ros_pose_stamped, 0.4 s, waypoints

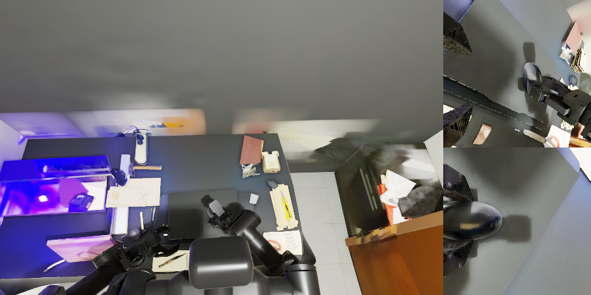R 340 13 50, 36 30 -88, 64 -77 0, 54. L 232 209 111, 38 -62 -68, -85 -52 0, 75. Camera 57 -10 1467, 43 -1 -90, -3 -100 0
right_pose: {position: {x: 0.3401, y: 0.0132, z: 0.0495}, orientation: {x: -0.912, y: -0.329, z: -0.228, w: 0.083}}
right_gripper: {position: 0.0538}
left_pose: {position: {x: 0.2321, y: 0.2086, z: 0.1107}, orientation: {x: 0.801, y: -0.448, z: 0.347, w: 0.194}}
left_gripper: {position: 0.0752}

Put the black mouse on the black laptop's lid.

right_pose: {position: {x: 0.3410, y: 0.0122, z: 0.0486}, orientation: {x: -0.912, y: -0.330, z: -0.229, w: 0.082}}
right_gripper: {position: 0.0423}
left_pose: {position: {x: 0.2323, y: 0.2085, z: 0.1108}, orientation: {x: 0.801, y: -0.448, z: 0.348, w: 0.194}}
left_gripper: {position: 0.0750}
